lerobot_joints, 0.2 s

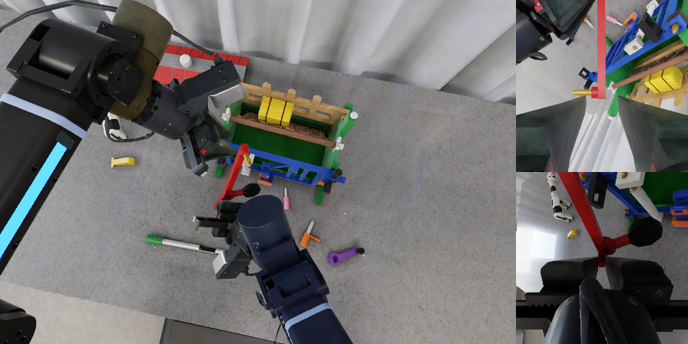R joints 34 115 59 9 -16 -138, 371 57 153, 39 61 -70, 12 -78 -61, 9. L joints -11 133 128 -76 39 39, 448 54 282, -1 -64 -77, 80 46 -39, 33. Camera 311 -16 768, 21 3 -98, 18 -98 1
{"right_j1.pos": 34.4, "right_j2.pos": 115.3, "right_j3.pos": 59.2, "right_j4.pos": 9.3, "right_j5.pos": -16.3, "right_j6.pos": -138.0, "right_grip.pos": 11, "left_j1.pos": -11.4, "left_j2.pos": 132.9, "left_j3.pos": 127.8, "left_j4.pos": -76.2, "left_j5.pos": 38.8, "left_j6.pos": 38.7, "left_grip.pos": 38}

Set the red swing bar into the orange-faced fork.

{"right_j1.pos": 34.4, "right_j2.pos": 115.0, "right_j3.pos": 59.3, "right_j4.pos": 9.7, "right_j5.pos": -16.4, "right_j6.pos": -138.0, "right_grip.pos": 0, "left_j1.pos": -11.4, "left_j2.pos": 132.9, "left_j3.pos": 127.8, "left_j4.pos": -76.2, "left_j5.pos": 38.8, "left_j6.pos": 38.7, "left_grip.pos": 39}
